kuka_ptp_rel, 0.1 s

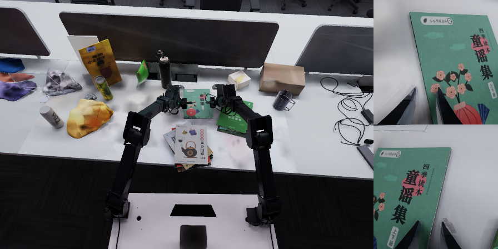R joints 13 146 118 -20 -16 7, 610 -107 17, 54 42 -73, 31 -90 -30, 27. L joints -21 144 114 -17 7 -18, 594 66 17, 59 -35 -73, -18 -93 31, 27. Camera -166 26 978, 54 1 -84, 3 -100 1

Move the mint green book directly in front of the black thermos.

R: PTP_REL {A1 0.12, A2 0.04, A3 -0.24, A4 0.13, A5 0.38, A6 0.18}
L: PTP_REL {A1 0.01, A2 0.10, A3 -0.18, A4 0.09, A5 0.09, A6 -0.05}
L: GRIP(26.3)
